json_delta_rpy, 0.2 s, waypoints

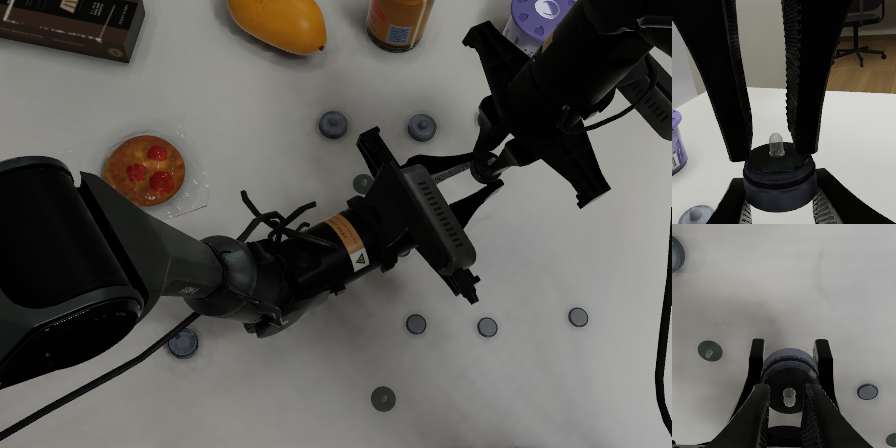R 312 -208 136, -1 14 -99, -86 -51 -6, 13. L 310 -203 98, 52 -85 -5, -85 -52 -6, 25. Camera 3 -6 708, 39 -10 -92, -1 -99 10

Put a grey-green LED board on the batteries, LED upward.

{"right": {"position": {"x": -0.8, "y": -1.3, "z": 5.8}, "rotation": {"roll": 0.1, "pitch": 0.0, "yaw": 0.1}, "grip": 0.18}, "left": {"position": {"x": 0.1, "y": 0.0, "z": 0.3}, "grip": 0.05}}
